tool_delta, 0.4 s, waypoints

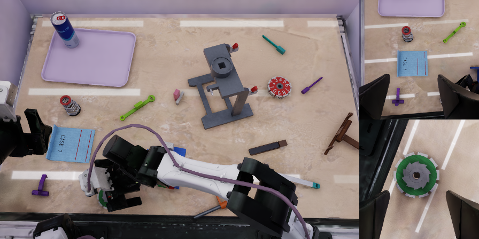R -193 860 134, -67 70 -27, -37 0 93, 85. L -341 623 234, 6 58 81, 100 0 -8, 71. Camera 907, -2 93 37, 100 2 0

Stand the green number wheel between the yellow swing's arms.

R514507516498502498501 L500500500500500500501
